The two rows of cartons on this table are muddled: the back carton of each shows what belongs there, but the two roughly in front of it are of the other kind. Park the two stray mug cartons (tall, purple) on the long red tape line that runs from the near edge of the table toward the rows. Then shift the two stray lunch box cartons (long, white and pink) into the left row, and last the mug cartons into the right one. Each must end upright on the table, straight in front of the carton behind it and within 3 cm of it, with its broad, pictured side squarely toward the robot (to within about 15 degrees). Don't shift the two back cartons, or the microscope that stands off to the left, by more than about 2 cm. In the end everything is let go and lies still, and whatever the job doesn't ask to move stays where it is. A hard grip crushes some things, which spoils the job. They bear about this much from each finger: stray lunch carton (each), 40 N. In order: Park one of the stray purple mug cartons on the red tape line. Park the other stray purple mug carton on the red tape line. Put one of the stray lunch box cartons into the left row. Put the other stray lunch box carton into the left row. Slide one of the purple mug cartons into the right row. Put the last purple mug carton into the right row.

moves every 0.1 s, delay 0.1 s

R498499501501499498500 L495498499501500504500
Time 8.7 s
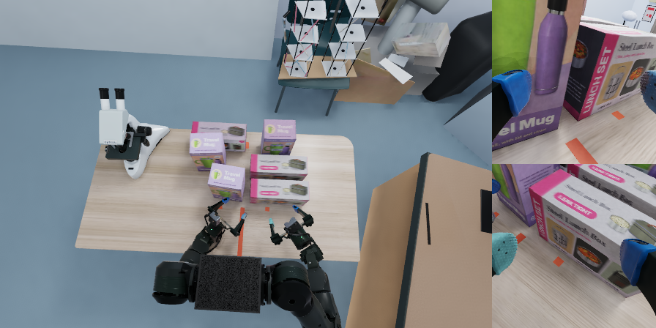C571 R535759296462544581587487548092e559722205 L494777307567490573570479432092e450747240

R494498503502497497500 L489497497502499508500
R490496506503494493490 L478493497504499514490
R486496508504492490490 L473490498505499519490
R482493511507490488485 L465485501508500524484
R480493512508488486489 L462482501509501527489
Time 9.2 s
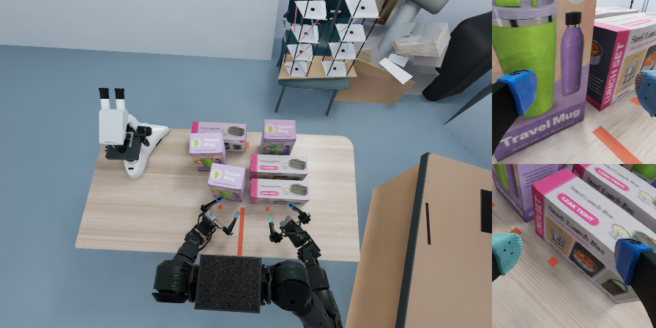C571 R532759298462547580579472555078e560724209 L483773308568503573573503432078e439744234

R479492513508487486485 L462481505510504529484
R479492513508488486489 L466482507510506529489
R479493512508488485484 L469482511510508528484
R478493512508487485489 L472481514509509527489
R479493512508486486492 L476483516509511527492
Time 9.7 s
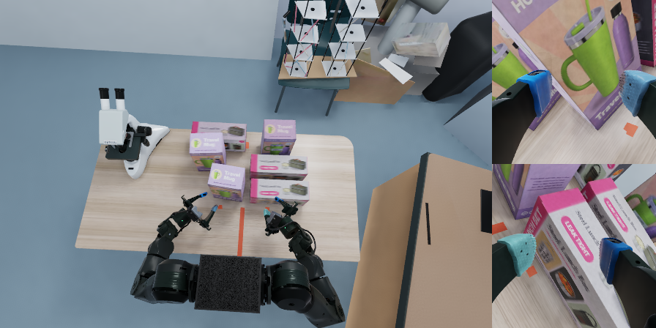C571 R524757304460548578557447562056e563727217 L468765312568524569555545430056e423736233

R479493512508486486500 L478480519511513526500
R480494512508487485500 L478481519510515525500
R479494512508487486500 L479482518510516524500e478473531
R481495510507488488500e508499528 L481485516509515520500e483475529
R485496508506490489500e509496526 L482488513507514517500
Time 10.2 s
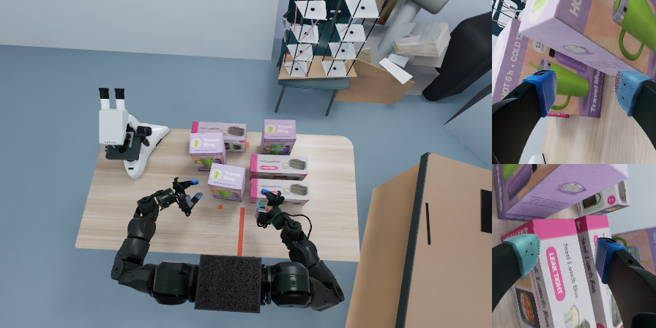C571 R515753311455548575526427563050e565730228 L458754322570542558511574433051e412726245

R490498506505493491500 L487492510505510512500
R492498504503495495500 L491494507503507508500
R495500501501497497500 L495499502501503504500
R497501500 L497500500
R498501499 L499502498
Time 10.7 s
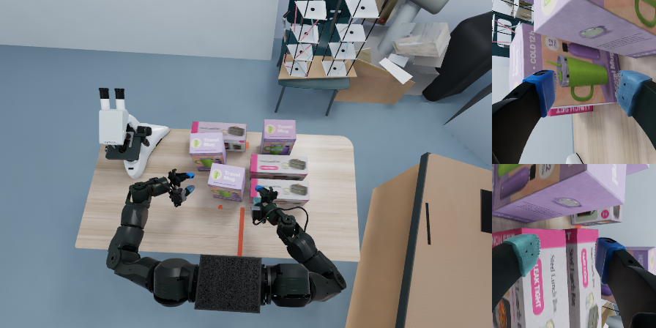C571 R511752313454548574512420559050e567729235 L454750326570549552491579439051e410721253

Re504497503 L499502498
L499502498
L499502498
L499501499
hold
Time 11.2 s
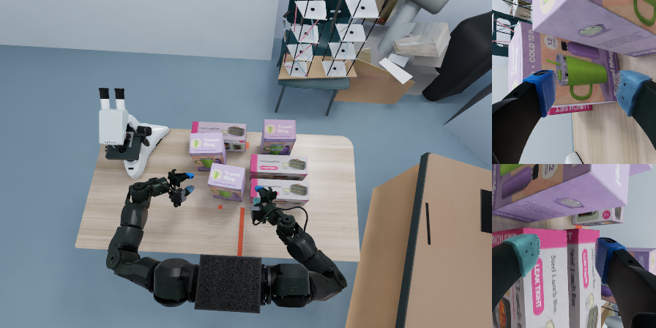C571 R511753313454549574510420559050e567729236 L454750326570549552490579439051e410721252

hold
hold
hold
R497504505 L506504503
R493507510 L511508507498501500500
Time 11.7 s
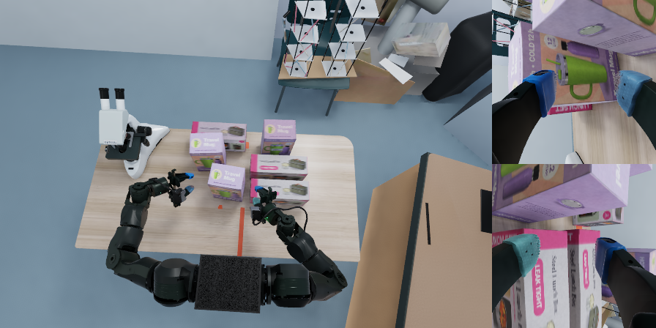C571 R511753313454549574510420560050e567729237 L454751326570549552490578439051e411721253

R487512517 L521513512497501500500
R482515522 L526514518497500500500
R483515521 L526513516
R486513518500501500500e488505521 L521511513498500500500e511503518
R485508513e490503518 L518507508e506500512
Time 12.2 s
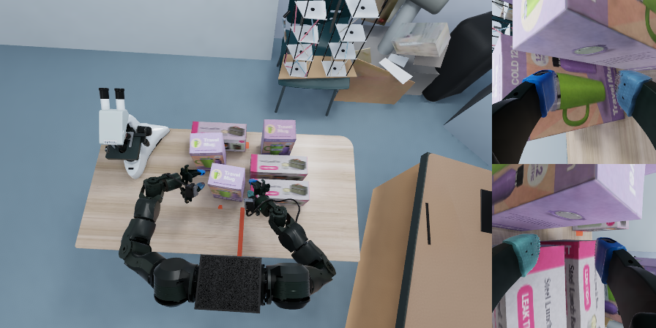C571 R505759322455550574510420560050e561734244 L464758331570552549489575435051e417726259

R482505510 L519504504
R480499503500497503500 L520498499500503497500
R482496497499495505500 L520494494499505494500
R487494496500496504500 L513492495500504496500
R489492496500497503500 L512489496500503496500
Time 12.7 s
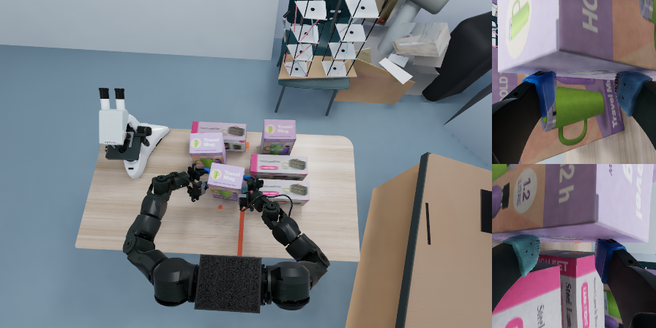C571 R500761326455549574511420560050e557735250 L469760333569554549489574434051e418726262

R490487496500497503500 L511483496500503496500
R489480496500497504500 L511478496500503495500e493489503
R489482497501497504500 L512481497501504494500e494491503
R489488497501497504500e503497505 L511486498502504495500
R490493497500497504500e503497504 L512491497501503495500
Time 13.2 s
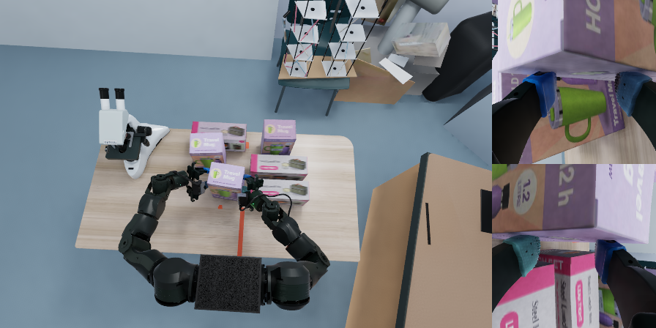C571 R500758326456551574510421561050e558735250 L469757332569555548489573433051e416724262

R490493497501496504500 L512491497501503495500
R489493497501497504500 L511491497501503495500
R489493497501497504500 L511492497501503495500
R490494497501497504500 L510492497501503496500
R490494497500497504500 L510493497501503496500
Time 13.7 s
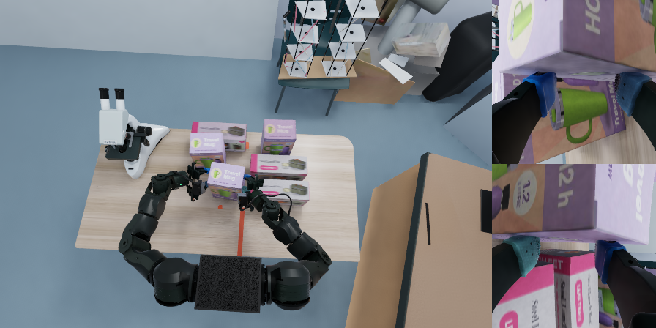C571 R500757326455550574510421560050e559734251 L469756332569554548489573433051e416724262

R490495497500497504500 L509493497501503496500
R490495497500497504500 L509494497501503496500
R490495496500497503500 L509494497500503496500
R490495496500497503500 L509494497500503496500
R490495497500497504500 L509494497500503497500
R490495497500497504500 L509494497500503497500
R490495497500497503500 L509495497500503497500
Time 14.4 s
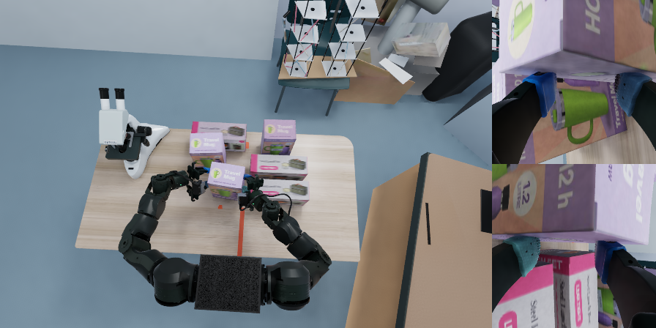C571 R500757326455550574510421560050e559734250 L469756332569554548489574433051e416723262

R490495497500497503500 L509495497501503497500
R490496496500497504500 L509495497501503497500
R490496496500497504500 L509495497500503497500
R490496489500496504500 L510495489500502496500
R489496482500496504500 L510495482500502496500
R489496468499495504500 L510494468500502496500
R489496458499495504500 L510495457499502496500
R492496446499494504500 L513494444499502496500e477478464
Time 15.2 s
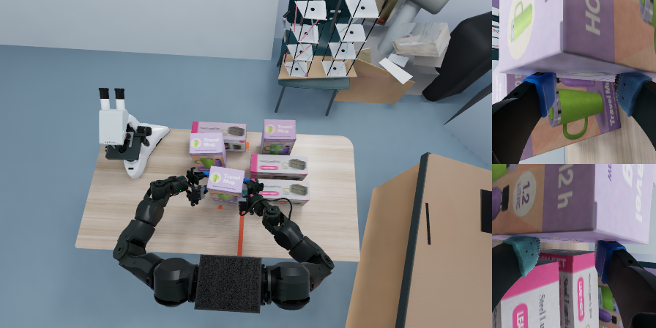C571 R500756320454549574510420559050e561732246 L469755325568553550490575434051e412721256

R495496439499493505500 L515494437499502496500e476467464
R502497437498492505500 L522495433499503496500
R507497438498492505500 L527495434498503496500
R510496439499492504500 L530494435499502495500
R511496439499492504500 L531494435499503495500
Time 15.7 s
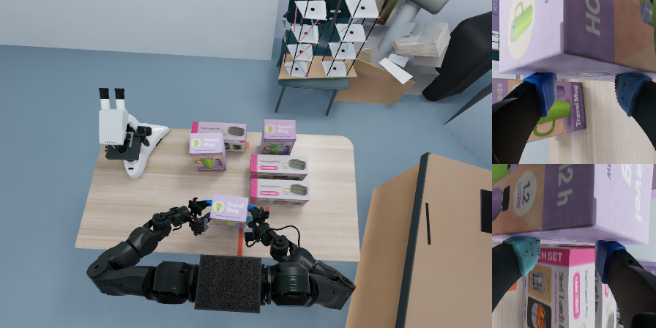C571 R506756291449547572507419558050e574719230 L475754296567551554494576435051e403706242

R508496444498492505500 L528495440498503495500
R504496451498492505500 L524493448499503495500
R498495461499493505500 L519491461500503495500
R495493468500493504500 L516490469500504496500
R492495478501494504500 L514493477501504496500
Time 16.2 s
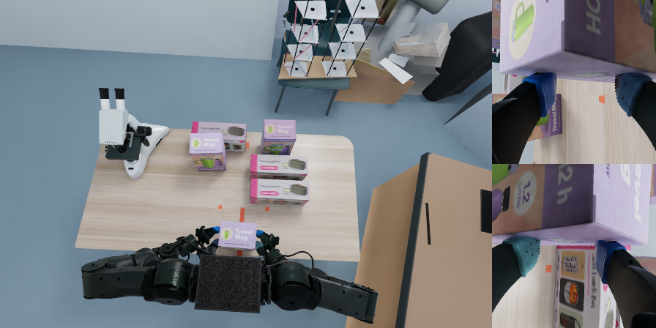C571 R512757273445548568505420560050e581703225 L480756276566552554495574433051e401699240

R491498484501494504500 L512496483501504495500
R492501491501496504500 L509500491502503496500
R493504495501496503500 L507503495502503497500
R494504497501497502500 L505503498502502498500
R496504497501498501500 L503503499502502499500
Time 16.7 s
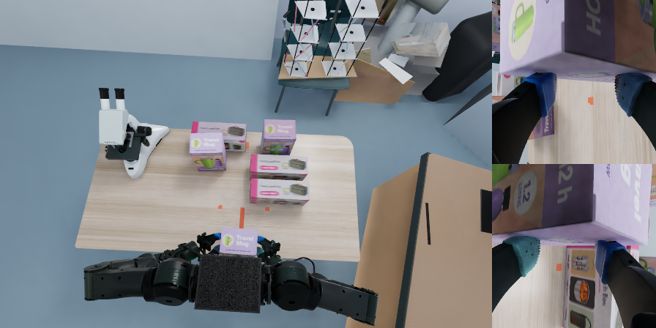C571 R512761268445549567505421562050e581703224 L481760272566553553495573432051e401701239

R500502498501498500500 L500501500
R504502498501499499500 L496502500502501501500
R510500496 L489500498
R516498494 L484497498
R512500495 L488500498
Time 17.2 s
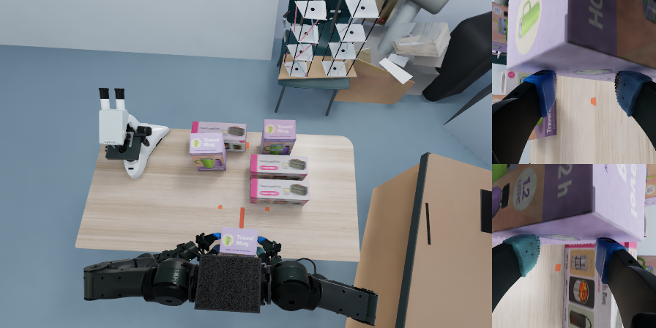C571 R513760268444546568506420559050e581702224 L480758272568550554497575434051e401701239

R508504498499500497500 L492505499499500503500
R505503500 L495505500
R505503500 L495506500500500503500
R505503501 L495505500500500504500
R505504501 L495505500500500504500
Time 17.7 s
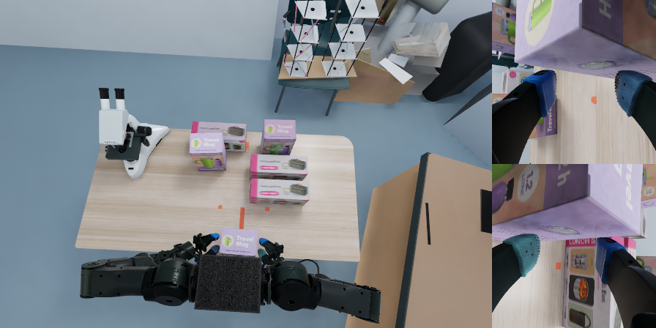C571 R515759267443547567505420560050e583699226 L479757272569550553497575434051e401697241

R504503500 L497504500
R503502500 L498502500
R502501500 L498502500
hold
hold
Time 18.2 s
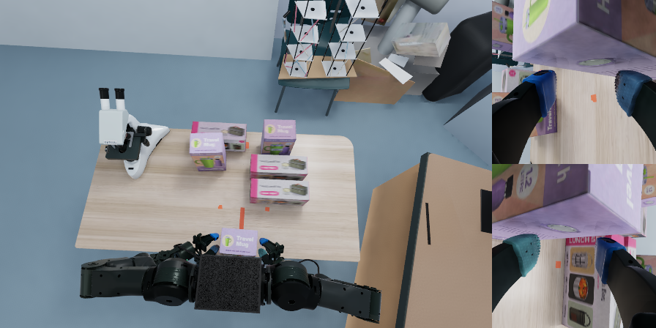C571 R515759267443547568505420560050e583699226 L478758272568550554496575434051e401697241

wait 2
R502499508 L497499506
R504498516 L493499512501499500500
R504496530500499499500 L487497525501498501500
R503494542 L483496536501497502500
R497490556 L476493548503496503500
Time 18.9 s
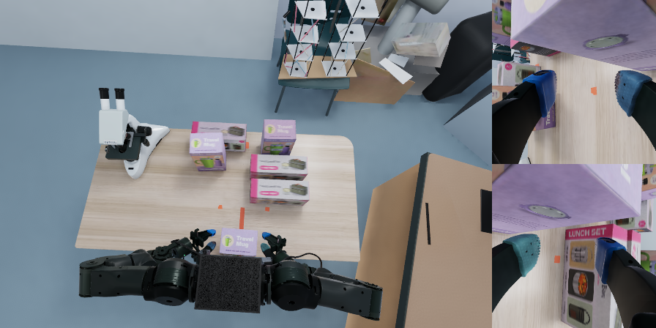C571 R518760274445550567505422563050e583700229 L474759277566553554496573432051e401696242

R492489563502499499500 L473492554503495502500
R484487567 L470492559504494503500
R480486567502499500500 L470491560504494503500
R475487565 L470490561503494502500
R474489565 L470489563504493501500
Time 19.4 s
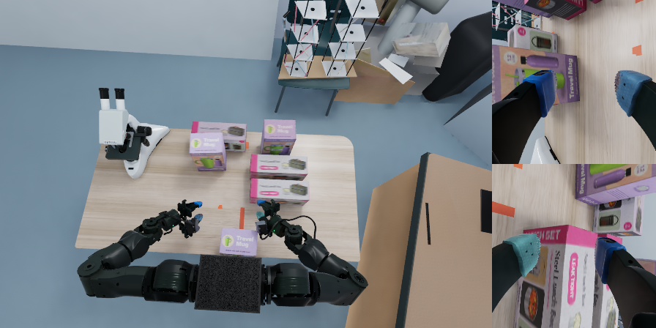C571 R512756308445552565501422563050e575718239 L459757306557557559496574433051e402701243

R472492561501499500500 L470489563504493501500
R472494559 L470489562504493501500
R472494558500499499500 L470488563504493501500
R471495557 L470489561503493501500
R474495551 L475491554502494501500
